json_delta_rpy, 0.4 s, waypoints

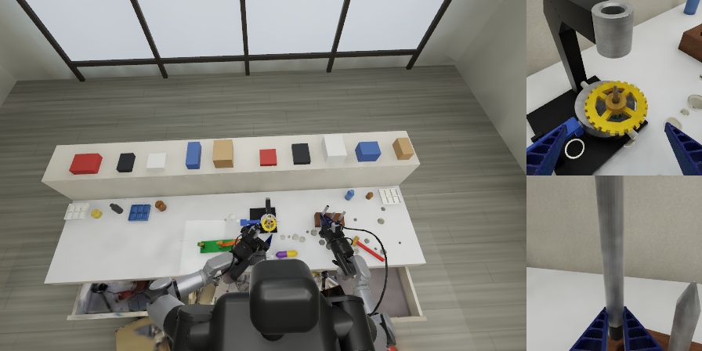R 463 -303 103, 95 28 -13, 27 -96 -5, 15. L 404 3 97, 70 -58 -42, -64 -77 -1, 94. Camera 31 19 1317, 49 -2 -87, -5 -100 0

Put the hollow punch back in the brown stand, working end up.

{"right": {"position": {"x": -0.8, "y": -3.2, "z": -10.3}, "rotation": {"roll": -2.2, "pitch": -0.9, "yaw": -1.1}, "grip": 0.00}, "left": {"position": {"x": 0.0, "y": 0.0, "z": 0.1}, "rotation": {"roll": 0.0, "pitch": 0.0, "yaw": -0.1}}}
